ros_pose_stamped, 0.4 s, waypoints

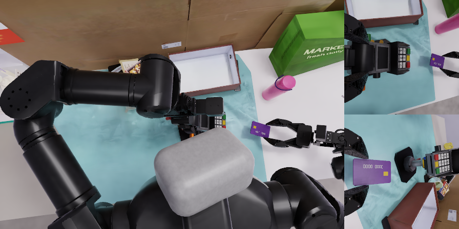R 187 -351 89, 29 81 -51, 94 -35 -2, 53. L 252 -50 255, -7 -35 -94, -99 16 1, 54. Camera 139 44 1116, 16 -2 -99, -12 -99 0
right_pose: {position: {x: 0.1866, y: -0.3513, z: 0.0894}, orientation: {x: -0.716, y: -0.491, z: -0.403, w: 0.290}}
right_gripper: {position: 0.0530}
left_pose: {position: {x: 0.2522, y: -0.0496, z: 0.2546}, orientation: {x: 0.639, y: -0.748, z: 0.112, w: 0.140}}
left_gripper: {position: 0.0537}

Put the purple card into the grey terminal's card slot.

right_pose: {position: {x: 0.2226, y: -0.2368, z: 0.1324}, orientation: {x: -0.609, y: -0.521, z: -0.458, w: 0.384}}
right_gripper: {position: 0.0124}
left_pose: {position: {x: 0.2522, y: -0.0496, z: 0.2546}, orientation: {x: 0.639, y: -0.748, z: 0.112, w: 0.139}}
left_gripper: {position: 0.0133}
